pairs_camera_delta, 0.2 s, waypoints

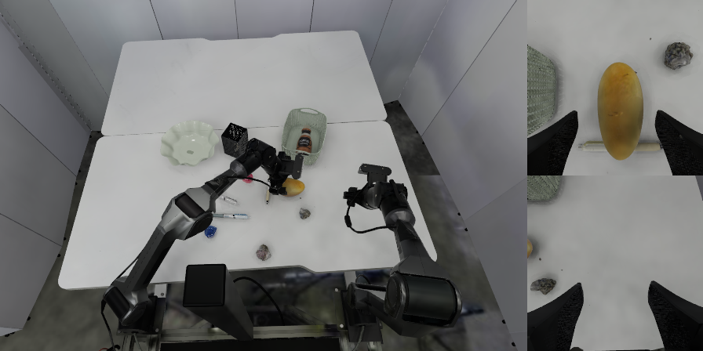R 299 71 903, 6 13 99, 99 14 -7, 67. L 76 18 1024, 37 39 84, -19 92 -34, 81. Camera 963, -1 -52 -86

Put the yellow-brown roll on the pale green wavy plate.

R: position x=+0 y=-1 z=+0 rotation rx=-0.7 ry=+0.0 rz=-0.4 grip=+1 | L: position x=+10 y=+18 z=+31 rotation rx=-1.4 ry=-1.1 rz=-0.6 grip=-1
